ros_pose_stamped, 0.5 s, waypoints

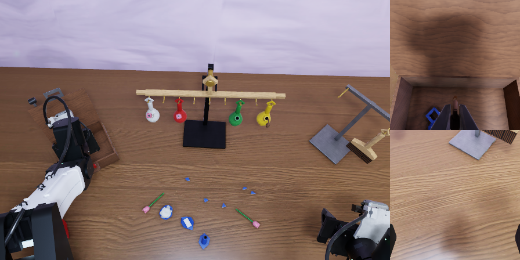R 203 -299 184, 76 -15 -63, -20 -98 0, 96. L 432 395 107, 66 40 -64, 51 -86 -1, 10. Camera 66 59 849, 47 -1 -88, 1 -100 2
right_pose: {position: {x: 0.2029, y: -0.2991, z: 0.1840}, orientation: {x: 0.897, y: -0.090, z: 0.430, w: 0.042}}
right_gripper: {position: 0.0957}
left_pose: {position: {x: 0.4320, y: 0.3952, z: 0.1072}, orientation: {x: -0.873, y: -0.241, z: -0.408, w: 0.116}}
left_gripper: {position: 0.0099}

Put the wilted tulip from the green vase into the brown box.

right_pose: {position: {x: 0.2029, y: -0.2991, z: 0.1840}, orientation: {x: 0.898, y: -0.091, z: 0.429, w: 0.041}}
left_pose: {position: {x: 0.4395, y: 0.4002, z: 0.0822}, orientation: {x: -0.871, y: -0.235, z: -0.416, w: 0.113}}
left_gripper: {position: 0.0034}
